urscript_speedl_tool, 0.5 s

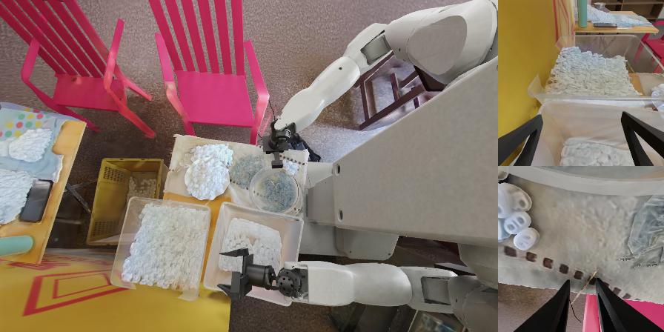R 106 863 291, 0 100 0, -100 0 -5, 29. L -83 694 -159, -93 36 6, 6 -1 100, 89. Camera 875, 0 97 25, 100 0 0

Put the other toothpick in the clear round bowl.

speedl(in_tool([0.002, -0.005, 0.000, 0.00, 0.00, 0.00]), a=5) # right
rq_move(255) # right
speedl(in_tool([0.000, 0.000, 0.000, 0.00, 0.00, 0.00]), a=5) # left
rq_move(2) # left
